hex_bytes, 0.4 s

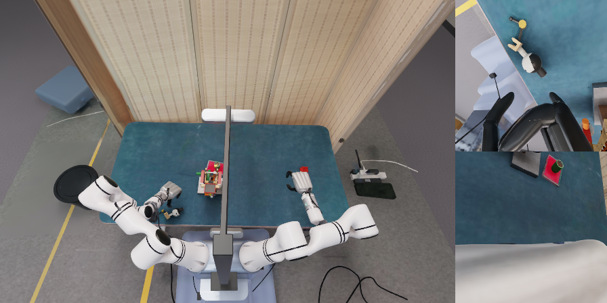R 319 1090 525, -63 71 33, -6 -46 88, 32, tips -25 94 123, -43 120 147, -35 73 84, -48 74 69, -61 80 56. L -274 1178 446, 27 89 -36, 40 23 89, 52, tips 31 85 123, 52 131 140, 44 73 82, 57 75 69, 70 80 55. Camera 1303, 1 84 54, 100 -1 0

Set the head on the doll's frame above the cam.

800800800800800800A4C8008008008008008008008008008008008008008008008CA7FC92D7CA7B66726D7800800800800800800800800800800800800800800800
